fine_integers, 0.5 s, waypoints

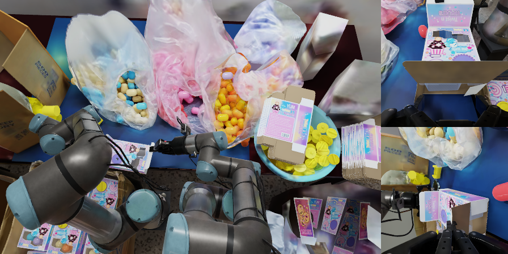R 236 161 124, 2 90 -44, -8 -44 -89, 1. L 253 386 46, -12 -61 -79, -98 18 1, 88. Camera -103 0 1209, 38 0 -93, 0 -100 0
23597,16132,12415,-20283,936,286,112,25322,38570,4577,16494,-19673,5609,8760

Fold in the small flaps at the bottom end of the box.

23588,16142,12422,-20276,940,292,96,26792,40941,4991,16489,-19709,5610,8760
